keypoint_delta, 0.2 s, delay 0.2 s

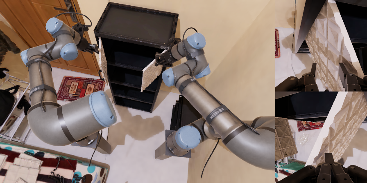R 134 750 577, -46 86 24, 84 50 -20, 0. L -254 756 671, 36 88 30, 93 -31 -22, 39. Camera 1570, 2 89 46, 100 -2 0

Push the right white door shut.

R470499507513500523522502521 L530500492499498512490497515
